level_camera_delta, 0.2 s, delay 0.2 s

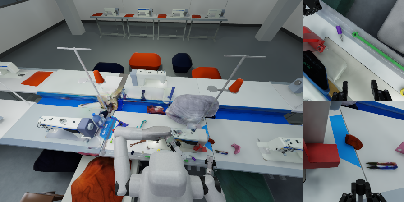R 531 1137 259, 47 41 78, 87 -36 -34, 16. L 205 979 304, 42 91 -5, -80 34 -50, 43. Camera 1210, 0 77 64, 100 1 0

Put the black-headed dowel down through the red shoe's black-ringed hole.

R415460525541505501485 L500500500500500500501
